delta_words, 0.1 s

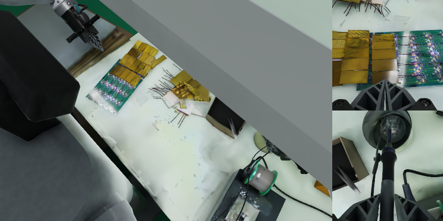R 279 555 160, -2 98 21, 48 19 -86, 14. L -241 607 540, 55 75 -38, -57 0 -82, 0. Camera 706, 0 90 43, 100 0 0

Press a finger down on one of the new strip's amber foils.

R right 1 down 3 tipaway 0 close 14 L right 0 tipaway 0
